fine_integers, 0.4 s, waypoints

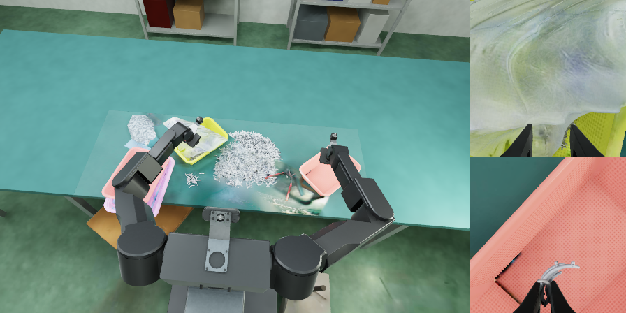R 553 -443 130, 34 -3 -94, -8 -100 0, 7. L 613 191 119, 35 -21 -91, -56 -83 -2, 26. Camera -134 -37 1229, 52 2 -85, 8 -100 2
55298,-44338,13049,30812,-1320,5401,666,61337,19096,11855,28446,-8815,6143,2570

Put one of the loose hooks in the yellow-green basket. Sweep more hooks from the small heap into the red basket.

55473,-47046,6806,30705,-1604,5337,0,55039,16767,12160,28243,-9202,5728,2638
